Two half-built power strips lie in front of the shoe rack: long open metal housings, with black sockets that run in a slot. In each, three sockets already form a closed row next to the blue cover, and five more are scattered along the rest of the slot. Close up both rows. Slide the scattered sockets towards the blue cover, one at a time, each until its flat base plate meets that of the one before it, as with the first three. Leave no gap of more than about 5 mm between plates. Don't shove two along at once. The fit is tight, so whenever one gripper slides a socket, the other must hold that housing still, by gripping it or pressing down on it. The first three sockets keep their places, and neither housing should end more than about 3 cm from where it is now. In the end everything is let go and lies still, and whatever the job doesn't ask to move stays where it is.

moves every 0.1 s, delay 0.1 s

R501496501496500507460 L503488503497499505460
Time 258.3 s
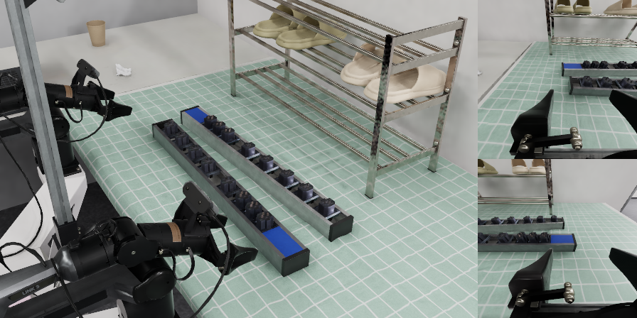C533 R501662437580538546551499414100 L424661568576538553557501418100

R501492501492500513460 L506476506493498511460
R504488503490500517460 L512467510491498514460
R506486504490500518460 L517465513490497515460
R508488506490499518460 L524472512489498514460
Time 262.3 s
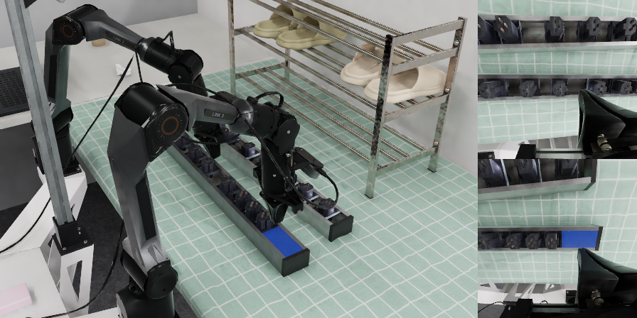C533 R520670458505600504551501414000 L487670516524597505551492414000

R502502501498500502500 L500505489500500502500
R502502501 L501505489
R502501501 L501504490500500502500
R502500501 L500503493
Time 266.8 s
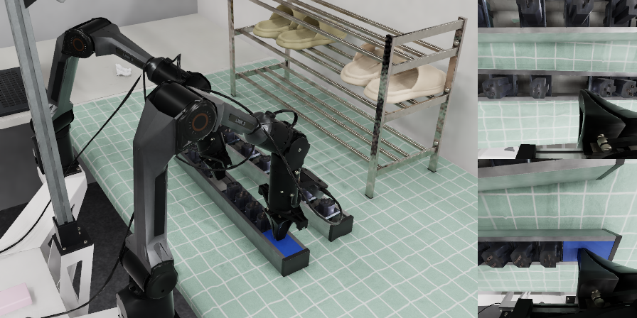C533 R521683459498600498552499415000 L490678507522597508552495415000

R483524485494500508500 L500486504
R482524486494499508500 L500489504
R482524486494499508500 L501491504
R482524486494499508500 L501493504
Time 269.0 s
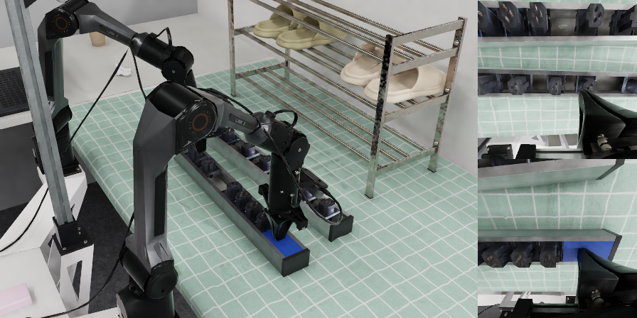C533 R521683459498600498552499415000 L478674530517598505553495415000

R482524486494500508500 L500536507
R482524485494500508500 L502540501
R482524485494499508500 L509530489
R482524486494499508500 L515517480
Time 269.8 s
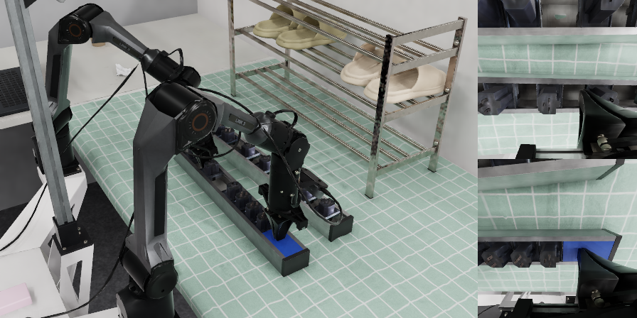C533 R521683459498600498552499415000 L482685525516599505553496415000

R482524486494499508500 L528502456502500494500
R482524486494499508500 L527501458502501493500
R482524486494499508500 L522500466501501494500
R482524486494500508500 L516500474500501495500
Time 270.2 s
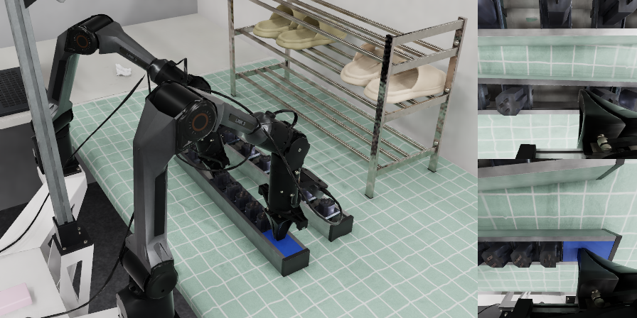C533 R521683459498600498552499415000 L489685515520598509553497415000

R482524486494499508500 L511500481500500496500
R482524486494499508500 L510500483499501496500
R482524486494499508500 L501496494497502498500
R482524485494500508500 L493493504496502499500
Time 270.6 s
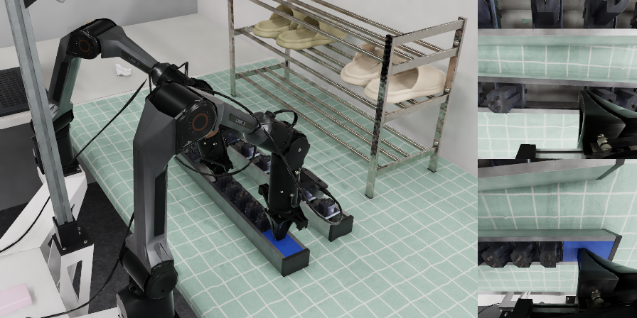C533 R521683459498600498552499415000 L490685513520597511555499416000

R482524485494500508500 L488491510495502500500
R482524486494499508500 L486493514496502501500
R482524486494499508500 L486482513497501502500
R482524486494499508500 L486470507
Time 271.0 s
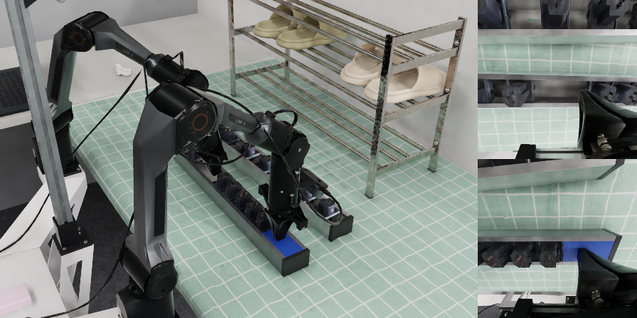C533 R521683459498600498552499415000 L487681516520598506553495415000

R482524486494499508500 L489475502
R482524486494499508500 L492486501
R482524486494499508500 L498497499
R482524486494499508500
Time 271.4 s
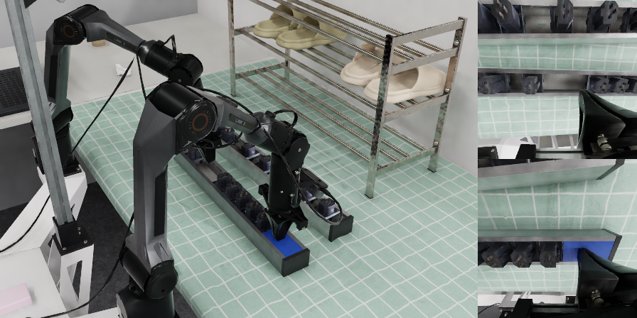C533 R521683459498600498552499415000 L484673517519598505553494415000

R482524486494500508500
R482524485494499508500
R483524486494500508500
R482524486494499508500
R482524486494499508500 L492502513
R482524486494499508500 L485503526
R482524486494499508500 L481503532
R482524486494499508500 L481502536
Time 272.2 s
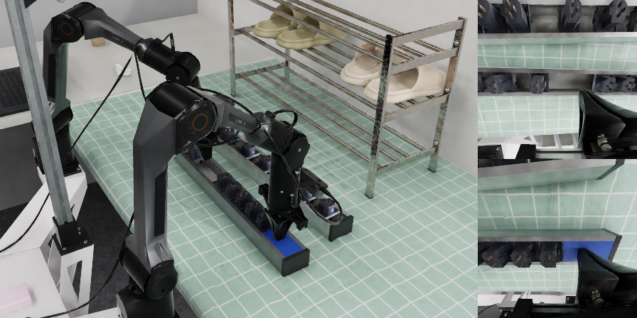C533 R521683459498600498552499415000 L481674522518598505553495415000

R482524486494499508500 L481502536
R482524486494499508500 L482502534500501500500
R482524486494499508500 L482503533
R482524486494500508500 L482503533
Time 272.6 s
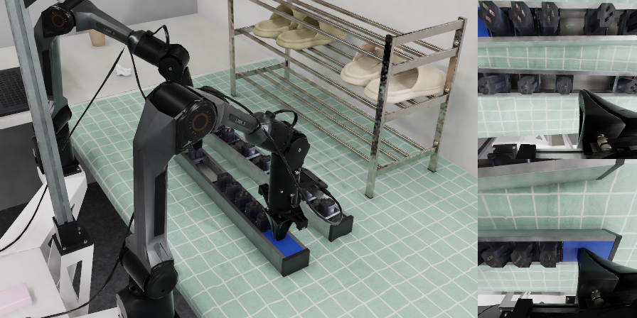C533 R521683459498600498552499415000 L475674533517598505553495415000

R482524486494500508500 L481503534
R482524485494500508500 L481503535499500499500
R482524486494499508500 L487514526
R482524486494499509500 L492526518
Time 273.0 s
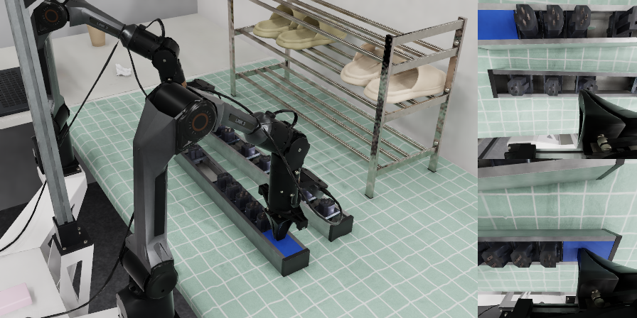C533 R521683459498600498552499415000 L469674545516599504553495415000

R482524486494499508500 L498535509
R482524486494499508500 L502539503
R482524486494499508500 L509528491
R482524486494499508500 L515514481
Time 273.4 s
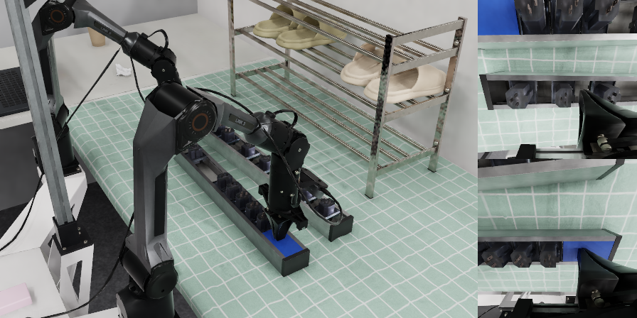C533 R521683459498600498552499415000 L468683547517598503552494415000

R482524486494499508500 L520505470
R482524486494499508500 L524501464
R482524486494499508500 L524501464501500498500
R482524486494499508500 L526501461
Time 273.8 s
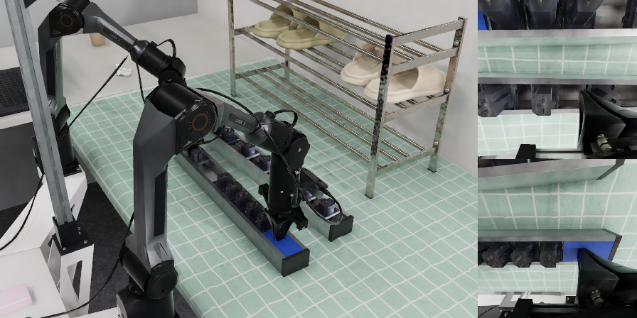C533 R521683459498600498552499415000 L473685540516599504553495415000

R482524486494500508500 L528500459500500497500
R482524486494500508500 L527500460
R482524486494499508500 L527500460500500497500
R482524485494499508500 L527500460500500497500
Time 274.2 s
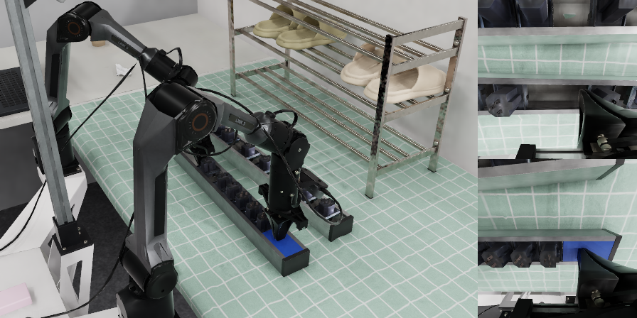C533 R521683459498600498552499415000 L480686529516599505553496415000

R482524485494499508500 L523499467500500496500
R482524486494499508500 L518498476500501496500
R482524486494499508500 L513498484500501496500
R482524486494499509500 L513497485499501495500
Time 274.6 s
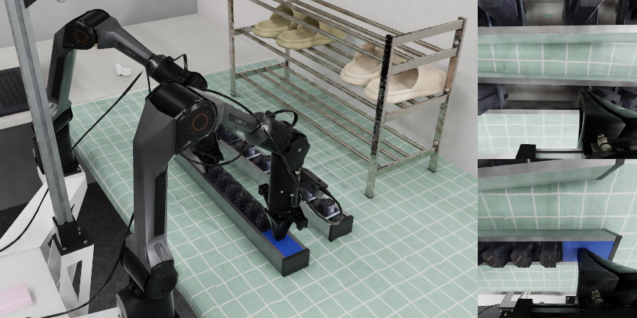C533 R521683459498600498552499415000 L484686522515599508553499416000

R482524486494499509500 L504493496498501495500
R482524486494499508500 L496490505497502495500
R482524486494499508500 L491488511497502496500
R482524486494499508500 L487489515497501497500
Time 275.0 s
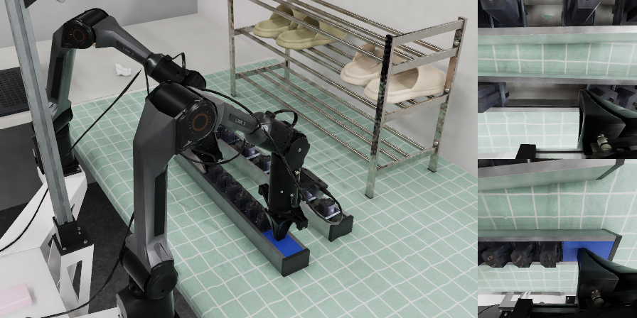C533 R521683459498600498552499415000 L484684522517598507553497415000

R482524486494499508500 L486479513
R482524486494499509500 L487467506
R482524486494499509500 L491473502
R482524486494499508500 L493485501
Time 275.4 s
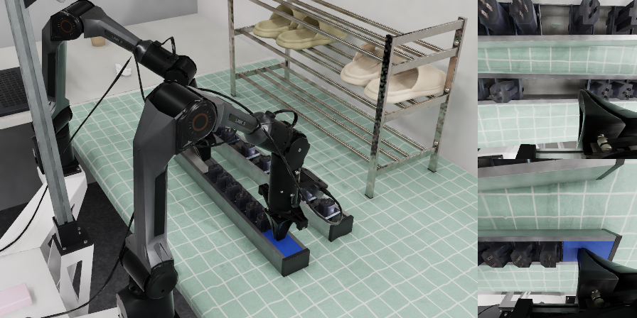C533 R521683459498600498552499415000 L480676526520598505553493415000

R482524486494499508500 L497495501
R482524486494499508500 L499499500
R482524486494499508500
R482524486494499509500
R482524486494499508500
R482524486494499508500
R482524486494499508500
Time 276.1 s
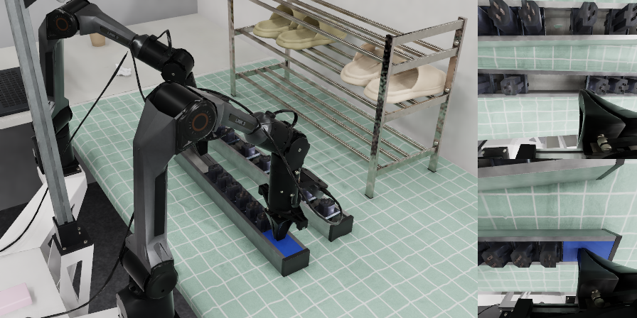C533 R521683459498600498552499415000 L479674526519598505553494415000

R482524486494499508500
R482524486494499509500
R482524486494499509500 L492501513
R482524486494499508500 L484501526500500501500
R482524486494499508500 L481502533
R482524486494499508500 L481502536500501501500
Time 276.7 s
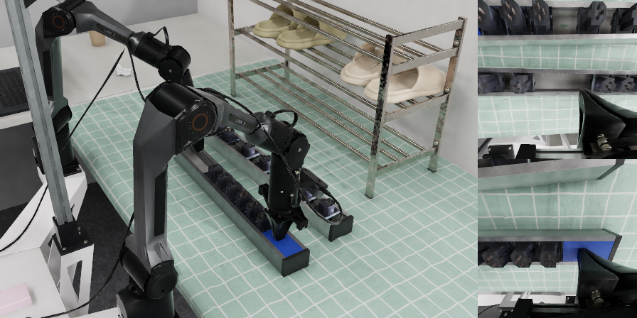C533 R521683459498600498552499415000 L476673530518598505553495415000

R482524486494499509500 L481503536
R482524486494499508500 L482503534
R482524486494499508500 L482503535
R482524486494499508500 L481502536499500499500
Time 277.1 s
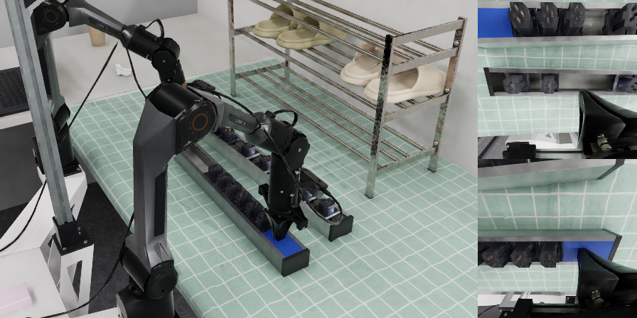C533 R521683459498600498552499415000 L469674542516599504552495415000

R482524486494499509500 L482502534
R482524486494499509500 L482502535
R482524486494499508500 L481502536
R482524486494499508500 L482503535500501500500
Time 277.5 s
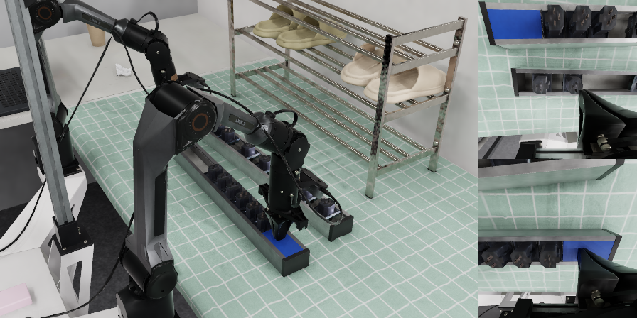C533 R521683459498600498552499415000 L462674554516599503553494415000

R482524486494499508500 L488515526
R482524486494499509500 L494527518
R482524486494499509500 L500535509
R482524486494499508500 L503540504
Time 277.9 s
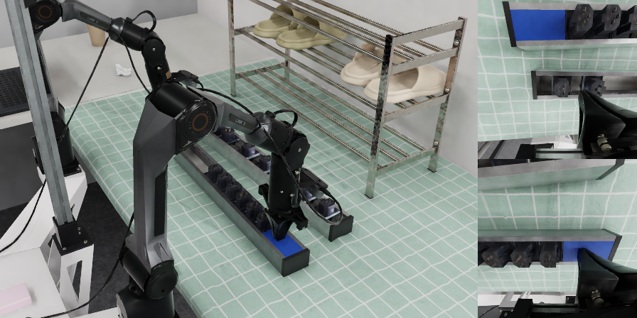C533 R521683459498600498552499415000 L458677562516599502552494415000

R482524486494499508500 L510528492
R482524486494499508500 L516515481
R482524486494499508500 L522506470
R482524486494499508500 L526503465500499499500
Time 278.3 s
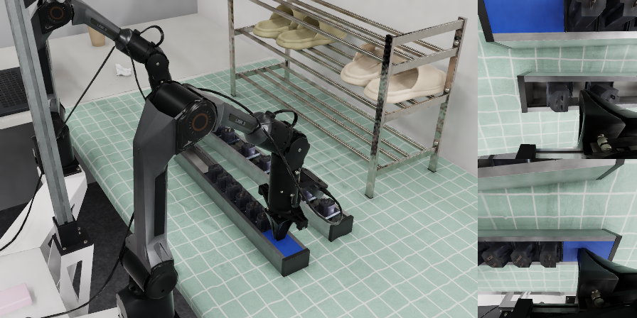C533 R521683459498600498552499415000 L460685559516599502552494415000

R482524486494499509500 L526502464
R482524486494499509500 L528502462500499498500
R482524486494499508500 L529501461
R482524486494499508500 L528501462
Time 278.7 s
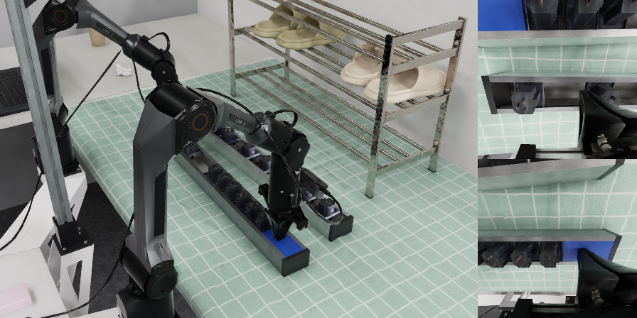C533 R521683459498600498552499415000 L467685549515599503552494415000

R482524486494499508500 L528501462500500497500
R482524486494499509500 L529501462500500497500
R482524486494499509500 L529501460501500497500
R482524486494499508500 L530500460
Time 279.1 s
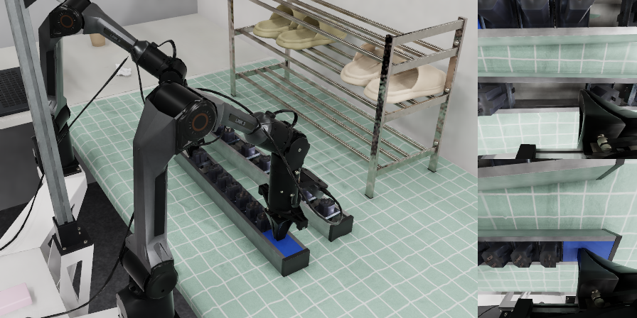C533 R521683459498600498552499415000 L473685538516599504552495415000

R482524486494499508500 L525499469500500497500
R482524486494499509500 L520499478500500497500
R482524486494499509500 L515499486499500497500
R482524486494499508500 L514498488499500496500
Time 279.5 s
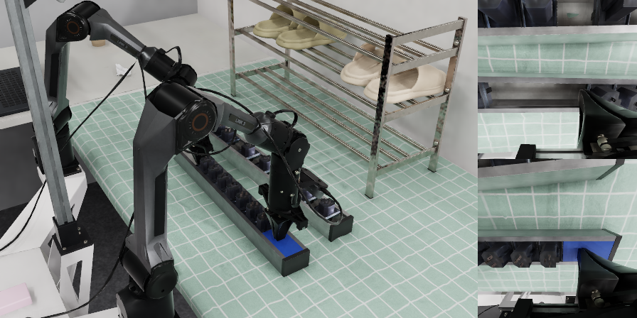C533 R521683459498600498552499415000 L478685531514599506553497415000

R482524486494499508500 L505494499498501496500
R482524486494499509500 L497491508498501496500
R482524486494499508500 L491489514498501496500
R482524486494499508500 L487490518499501497500
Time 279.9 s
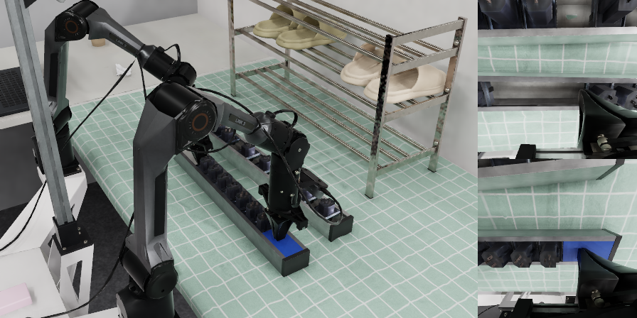C533 R521683459498600498552499415000 L478683532516599505552496415000

R482524486494499509500 L487480512
R482524486494499509500 L490468503
R482524486494499508500 L493474499
R482524486494499508500 L496485499
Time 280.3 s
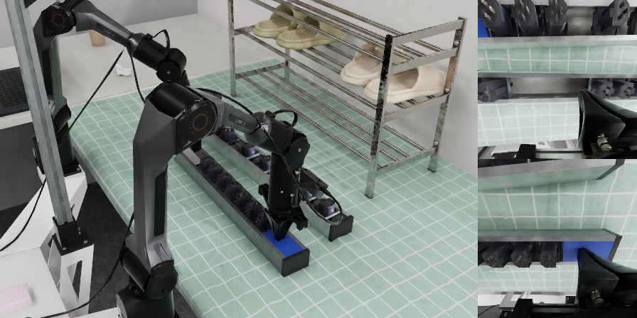C533 R521683459498600498552499415000 L474676535519598504552494415000

R482524486494499508500 L499496499
R482524486494499509500 L501499498
R482524486494499508500 L501499498
R482524486494499508500 L501499498
R482524486494499509500 L501499498
R482524486494499508500
R482524486494499508500
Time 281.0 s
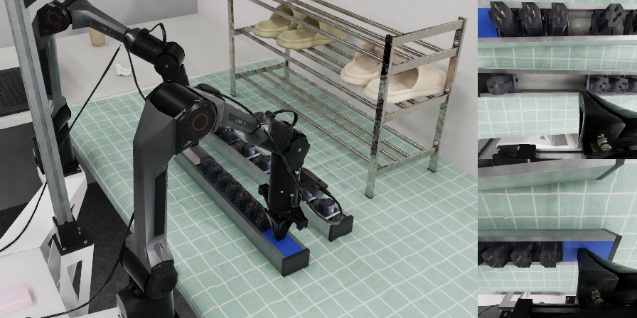C533 R521683459498600498552499415000 L473674535518598504552494415000

R482524486494499509500
R482524486494499509500
R482524486494499508500
R482524486494499508500 L493501513
R482524486494499508500 L485501526499499501500
R482524486494499509500 L479502536
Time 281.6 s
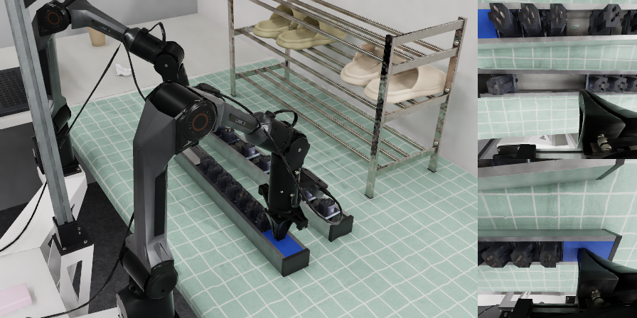C533 R521683459498600498552499415000 L473673536518598504552494415000

R482524486494499508500 L476504541
R482524486494499508500 L476504541
R482524486494499508500 L477504540
R482524486494499508500 L478504540
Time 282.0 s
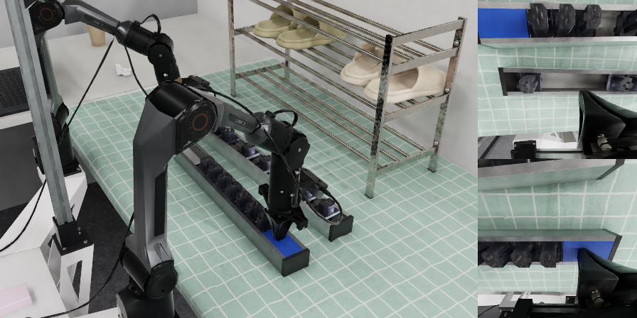C533 R521683459498600498552499415000 L464673550516599503553494415000

R482524486494499509500 L478504540500501500500
R482524486494499508500 L478504540
R482524486494499508500 L478503540
R482524486494499508500 L476504539
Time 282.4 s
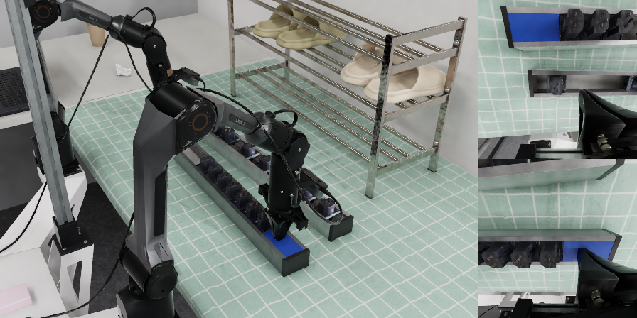C533 R521683459498600498552499415000 L458673561516599502552493415000

R482524486494499508500 L475504539
R482524486494499508500 L475504538
R482524486494499509500 L482516529
R482524486494499508500 L487528520
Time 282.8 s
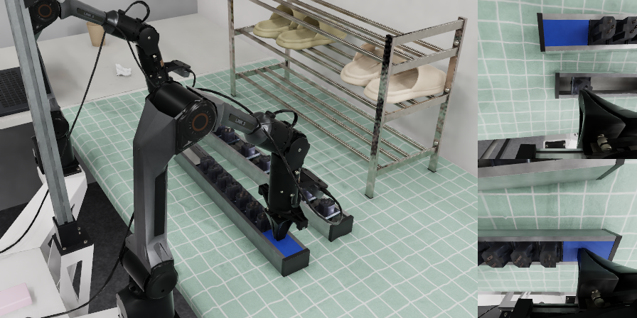C533 R521683459498600498552499415000 L452674574517598502552493415000

R482524486494499508500 L494538510
R482524486494499509500 L499542504
R482524486494499509500 L507529493
R482524486494499508500 L513516483
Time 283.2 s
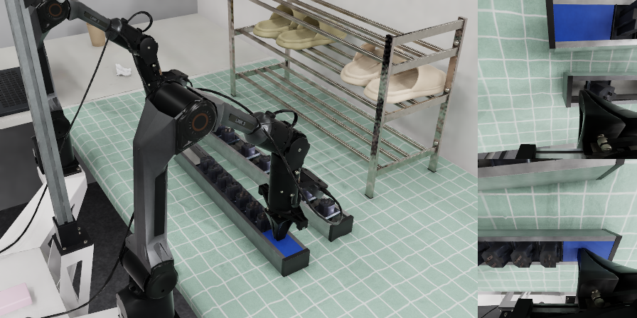C533 R521683459498600498552499415000 L451684576517599501551492414000

R482524486494499508500 L519507472
R482524486494499509500 L521505466
R482524486494499508500 L523505463
R482524486494499508500 L525504461
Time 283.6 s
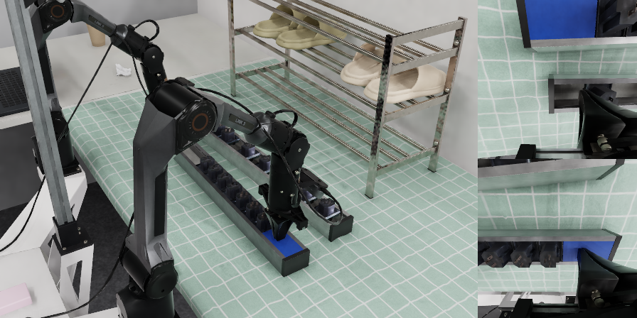C533 R521683459498600498552499415000 L456685568517599502551493414000

R482524486494499508500 L525504461
R482524486494499509500 L525504461
R482524486494499509500 L526504462500498499500
R482524486494499508500 L526504461
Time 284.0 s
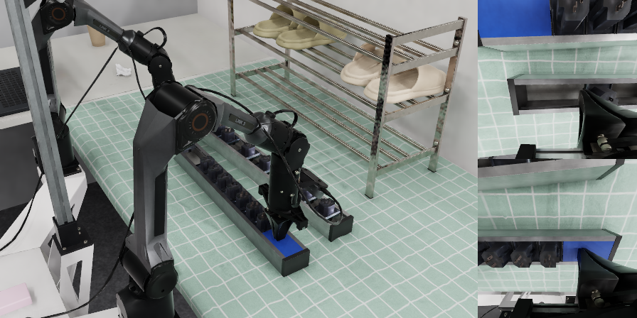C533 R521683459498600498552499415000 L463685556516599502551494414000

R482524486494499508500 L526503462
R482524486494499508500 L527503462
R482524486494499509500 L527503462
R482524486494499508500 L522503472
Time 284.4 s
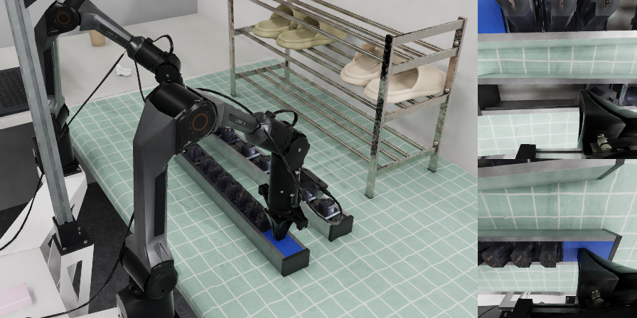C533 R521683459498600498552499415000 L470685544516599503552494415000

R482524486494499508500 L516502483
R482524486494499508500 L511502492
R482524486494499509500 L511502492500500497500
R482524486494499509500 L502497503499500496500
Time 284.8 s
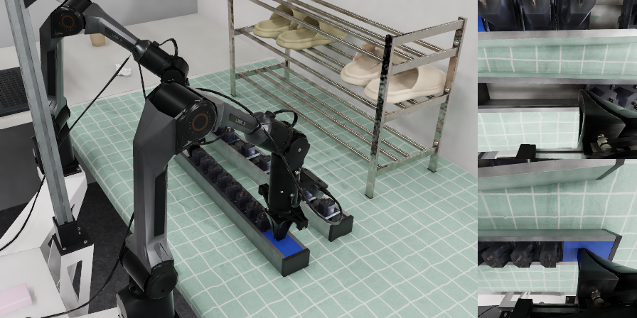C533 R521683459498600498552499415000 L473685540514599505553497415000

R482524486494499508500 L494493512499500496500
R482524486494499508500 L489491518499500496500
R482524486494499509500 L485491521
R482524486494499509500 L486481513
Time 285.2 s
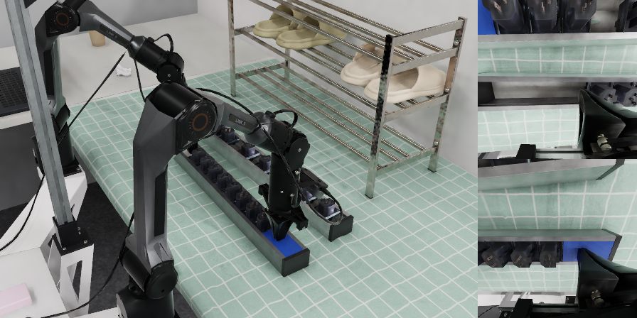C533 R521683459498600498552499415000 L471682542517599503552494415000

R482524486494499508500 L489468503
R482524486495499508500 L492475499
R482524486494499509500 L494486499
R482524486494499508500 L497497500
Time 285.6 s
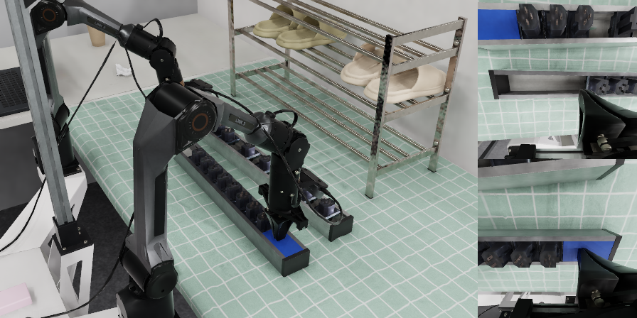C533 R521683459498600498552499415000 L468674544518598503552493415000

R482524486494499508500
R482524486494499509500
R482524486494499509500
R482524486494499508500
R482524486494499508500
R489512492497499505500 L500499505500500501500
R496500497500499501500 L501498511
R501491501502499499500 L501498514500500502500
R500480503 L502498517
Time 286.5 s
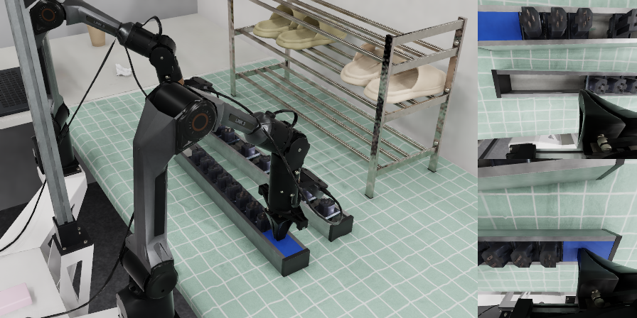C533 R521683459498600498552499415000 L468673545518598503552493415000

R499466505 L501499518500499502500
R499455507 L501500518
R496464520503500498500 L501501521500500503500
R493476532504500496500 L502502523500500504500
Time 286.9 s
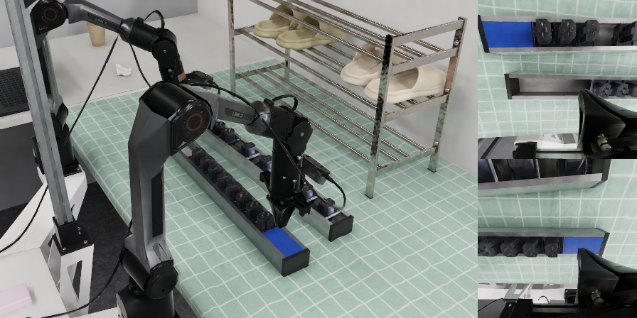C533 R522674461498600498553499415000 L469671550517598504553494416000

R493487533504500496500 L502502520500500503500
R494491536505500496500 L501503521500500503500
R495493539505500496500 L501503523500500503500
R496495535505501496500 L501503522500500503500
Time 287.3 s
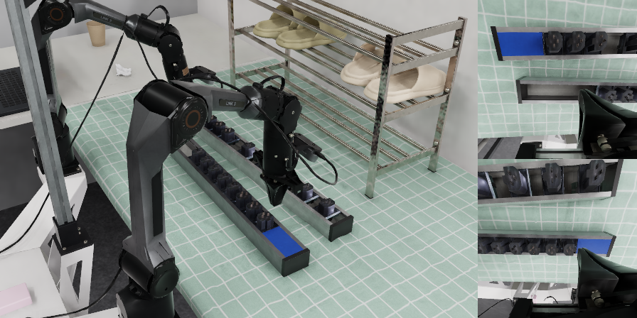C533 R520669472502600502554500416000 L469671557515599504554495416000

R496496538505500496500 L502503523500500504500
R497497541506500495500 L502503525500499504500
R498498537505500495500 L501503523500499503500
R497498539506500495500 L501504524500500503500
